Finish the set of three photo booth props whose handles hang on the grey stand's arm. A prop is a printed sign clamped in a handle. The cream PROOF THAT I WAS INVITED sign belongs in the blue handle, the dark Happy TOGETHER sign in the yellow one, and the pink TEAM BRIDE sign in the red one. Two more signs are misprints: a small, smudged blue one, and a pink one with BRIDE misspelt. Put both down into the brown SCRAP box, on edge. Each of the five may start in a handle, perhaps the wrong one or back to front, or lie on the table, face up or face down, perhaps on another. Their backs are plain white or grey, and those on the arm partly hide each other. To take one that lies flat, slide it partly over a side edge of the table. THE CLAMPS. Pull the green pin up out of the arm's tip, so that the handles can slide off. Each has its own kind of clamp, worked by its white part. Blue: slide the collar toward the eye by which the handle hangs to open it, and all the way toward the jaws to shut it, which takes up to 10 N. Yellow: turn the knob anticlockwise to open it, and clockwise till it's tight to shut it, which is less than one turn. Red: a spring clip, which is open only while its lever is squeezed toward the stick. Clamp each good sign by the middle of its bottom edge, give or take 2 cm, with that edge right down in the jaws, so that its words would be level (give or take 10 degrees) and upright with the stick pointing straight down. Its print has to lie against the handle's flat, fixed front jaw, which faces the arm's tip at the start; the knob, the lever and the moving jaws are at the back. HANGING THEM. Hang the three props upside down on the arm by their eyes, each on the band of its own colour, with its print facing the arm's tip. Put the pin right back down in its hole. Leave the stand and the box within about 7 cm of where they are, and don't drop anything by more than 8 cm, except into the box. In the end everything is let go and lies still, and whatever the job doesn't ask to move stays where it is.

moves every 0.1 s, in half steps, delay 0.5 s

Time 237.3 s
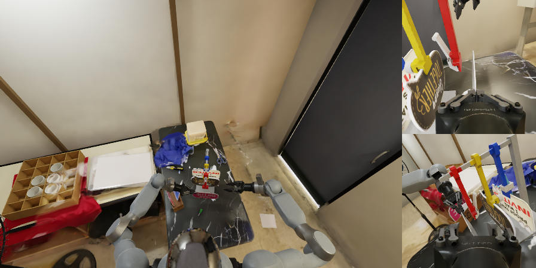C548 R541784382411541520537539584057e632733285 L497813383587549496492505400003e399763303

R452494521516480486500 Le486482510
R461494517512484488500
R478496511507492493500
R482498510507492495500
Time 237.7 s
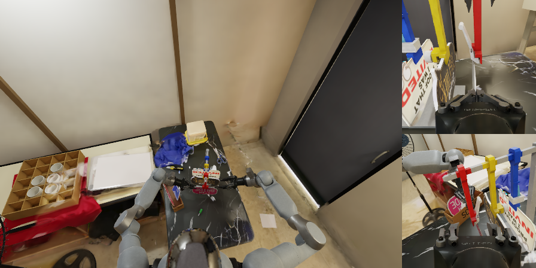C548 R531783387415552512526521594057e627735295 L496815392587549495494500400003e406760312

R484502510507492493500
R479496509507492495500
R483498508505494495500 Le487484508
R487502506505494497500 Le487482508
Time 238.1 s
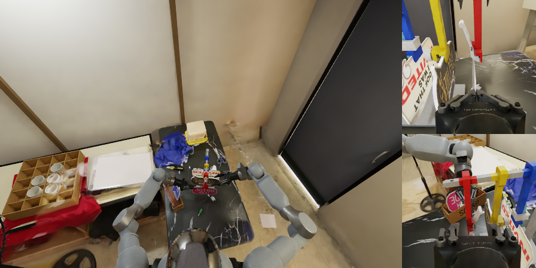C548 R523781391419559508516509598057e622734305 L496816392587550495494500400003e404759313

R489500505505494497500 L496502499
R489502505505496497500
R487498506505494497500
R489500505503494496500
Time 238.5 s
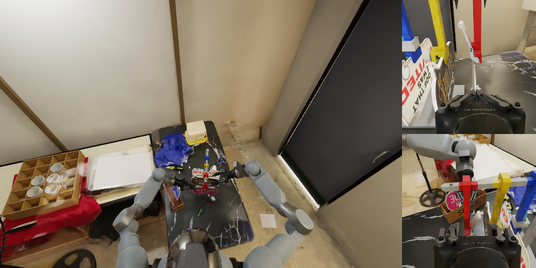C548 R520781393422562506511504599057e619734309 L497815392587549494494499400003e404758313

R493500503
Le493490505
Le493490505
hold
